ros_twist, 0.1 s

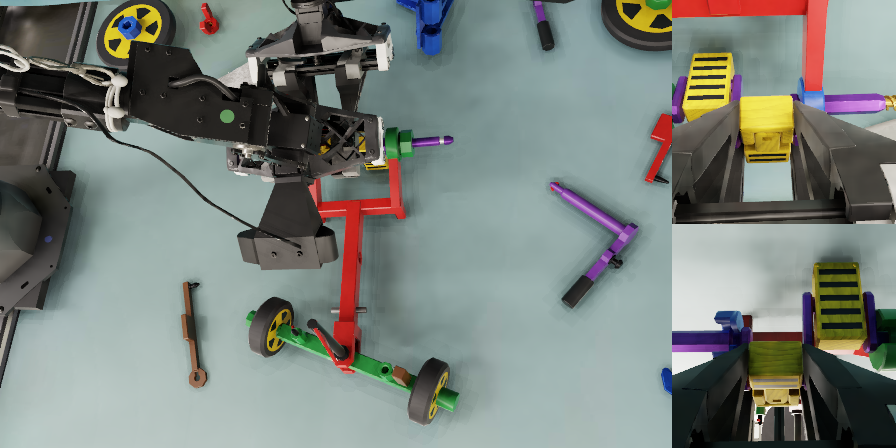R 119 15 73, -58 -1 -81, 3 -100 -1, 27. L 75 14 85, 33 2 -94, -5 100 0, 27. Camera -244 -205 707, 34 29 -89, 10 -96 -27

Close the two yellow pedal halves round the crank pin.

right_twist: {linear: {x: 0.026, y: 0.001, z: -0.007}, angular: {x: -0.05, y: -0.04, z: -0.02}}
right_gripper: {position: 0.015}
left_twist: {linear: {x: 0.000, y: 0.000, z: 0.000}, angular: {x: 0.00, y: 0.00, z: 0.00}}
left_gripper: {position: 0.015}
